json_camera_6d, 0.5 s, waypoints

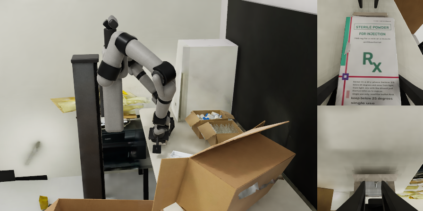R 9 191 1914, 8 53 84, -99 -5 13, 20. L 25 158 2036, -11 88 -46, -99 -5 13, 70. Camera 866, 0 -94 -34
{"right": {"position": [0.009, 0.191, 1.914], "rotation": [-0.108, 0.845, -0.524, -0.991, -0.047, 0.129], "gripper": 0.020}, "left": {"position": [0.025, 0.158, 2.036], "rotation": [-0.087, -0.470, -0.879, -0.991, -0.053, 0.126], "gripper": 0.070}}

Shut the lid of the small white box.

{"right": {"position": [0.009, 0.195, 1.893], "rotation": [-0.110, 0.851, -0.513, -0.989, -0.044, 0.139], "gripper": 0.020}, "left": {"position": [0.026, 0.141, 2.028], "rotation": [-0.071, -0.583, -0.809, -0.991, -0.053, 0.125], "gripper": 0.067}}
